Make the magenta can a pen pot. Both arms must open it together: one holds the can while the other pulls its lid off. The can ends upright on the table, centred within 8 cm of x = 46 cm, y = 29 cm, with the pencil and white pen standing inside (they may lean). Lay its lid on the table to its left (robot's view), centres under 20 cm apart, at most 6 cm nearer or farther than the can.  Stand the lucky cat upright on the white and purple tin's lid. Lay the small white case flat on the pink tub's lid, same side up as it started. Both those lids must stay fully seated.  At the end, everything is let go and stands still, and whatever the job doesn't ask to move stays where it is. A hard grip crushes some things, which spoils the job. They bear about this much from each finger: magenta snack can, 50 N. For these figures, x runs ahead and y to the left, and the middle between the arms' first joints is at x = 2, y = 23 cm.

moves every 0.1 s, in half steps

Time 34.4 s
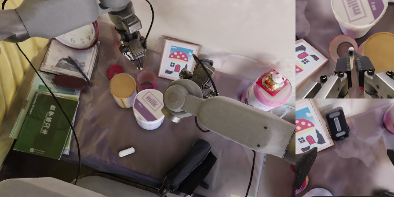C573 R548713329536583542578497438097e590613251 L495712339520592467412503453007e403625319

L553540481487506500494e574500509
L525556493494502500494e549498506
L499570509
L492568503
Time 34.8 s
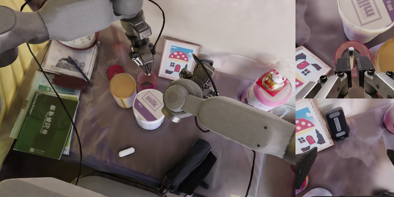C573 R548713329536583542578497438097e590613251 L500723338520591463411502455007e413627320

L495572493
L499572496
L498570494e526520497
L499558496e525514497
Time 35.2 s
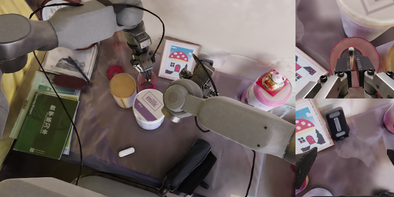C573 R548713329536583542578497438097e590613251 L501735338520591463411502455007e417632319

L494548500
L496540499
L497534497
L499526496
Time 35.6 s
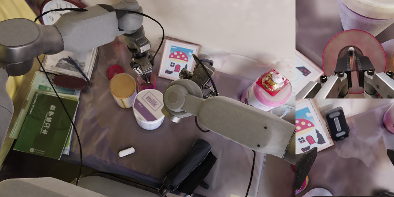C573 R548713329536583542578497438097e590613251 L500742338520591463411501455007e419635318

L501522496
L499520496
L499520496
L499520498
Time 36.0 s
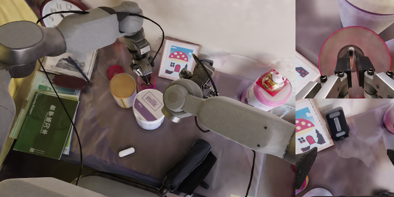C573 R548713329536583542578497438097e590613251 L500745338520591463411501455007e421636318

L501520496
L499518496
L499512496498500501514e509496501
L499506498498500501509e509494501
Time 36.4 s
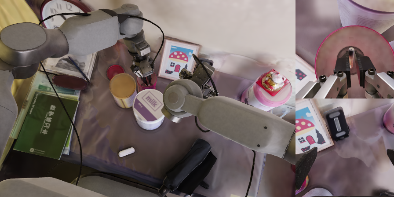C573 R548713329536583542578497438097e590613251 L500747337520590462411501455012e422637318

L497504503501500502506
hold
hold
hold
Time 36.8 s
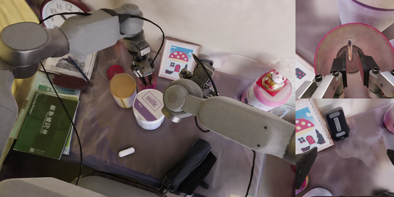C573 R548713329536583542578497438097e590613251 L500747338520591462411501455015e422636318

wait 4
L501472497
L501446497
L499412504502500499500
L498392505504500501500
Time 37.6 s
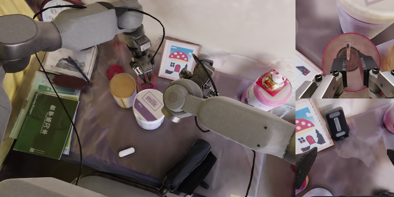C573 R548713329536583542578497438097e590613251 L499736338519591463411499454015e418630319

L477422523511496507506
L456460537517494511506
L446484539518492515505
L443490538516492513507
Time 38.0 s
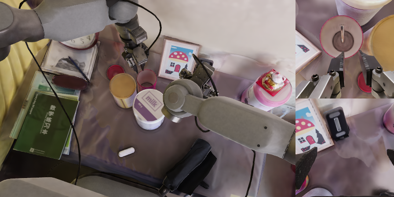C573 R548713329536583542578497438097e590613251 L491728345513596474414498449022e410621321

L443492536512494510506
L436498540512492510500
L435502537512494509500e470474498
L434506530508496505500e466478495
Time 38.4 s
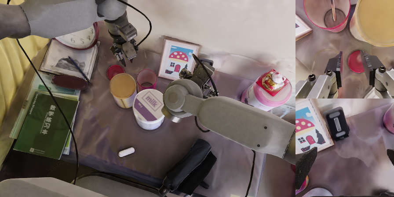C573 R548713329536583542578497438097e590613251 L478729353508598483417497444026e404617320

L429510528506496504500
L457506516
L457508516503498501500
L447510519503498501500
